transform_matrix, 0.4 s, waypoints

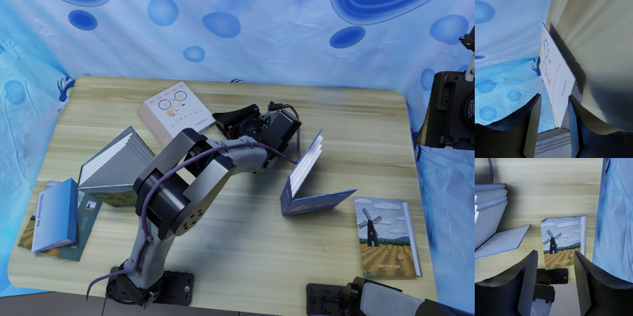R 270 -280 307, 47 -2 -89, -2 -100 1, 42. L 423 106 48, 74 60 -31, -25 -19 -95, 31. Camera 53 0 723, 36 7 -93, 8 -100 -4
right matrix: 0.885 -0.020 0.465 0.270 -0.014 -1.000 -0.018 -0.280 0.465 0.009 -0.885 0.307; gripper: 0.042
left matrix: 0.626 -0.250 0.739 0.423 -0.780 -0.185 0.598 0.106 -0.013 -0.950 -0.311 0.048; gripper: 0.031

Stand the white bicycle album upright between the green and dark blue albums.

left matrix: 0.589 -0.249 0.769 0.426 -0.808 -0.210 0.551 0.111 0.024 -0.945 -0.325 0.027; gripper: 0.032
